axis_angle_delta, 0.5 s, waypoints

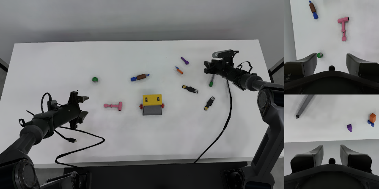R 535 -278 90, 73 33 -60, -30 94 14, 32. L 296 286 170, 55 -32 -78, -79 11 -60, 58. Camera 20 38 954, 38 2 -93, -1 -100 -2

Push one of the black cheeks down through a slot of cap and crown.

right position: -4.7 1.4 -2.4; rotation: -0.14 -0.22 0.96 24.9; gripper: 3.3
left position: 0.0 0.0 0.0; rotation: -0.97 -0.21 -0.14 0.6; gripper: 5.9
